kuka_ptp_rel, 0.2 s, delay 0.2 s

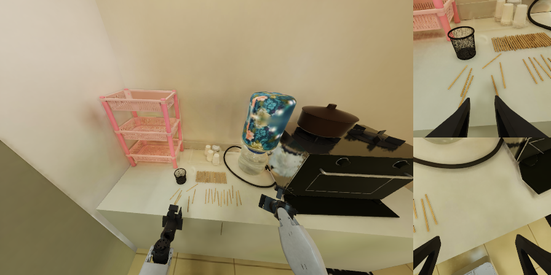R joints 13 -10 -1 119 -57 -54 -60, 481 -312 189, 55 -25 -79, -45 -89 -3, 89. L joints -26 6 -2 -111 -1 16 2, 477 213 133, 93 -7 -37, -11 -99 -8, 30. Torso joints -48. Base. Camera 154 59 853, 83 -1 -56, 0 -100 2

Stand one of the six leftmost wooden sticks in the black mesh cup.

L: PTP_REL {A1 2.40, A2 -1.63, A3 -1.71, A4 3.95, A5 -2.80, A6 2.35, A7 -3.28}
L: GRIP(31.0)
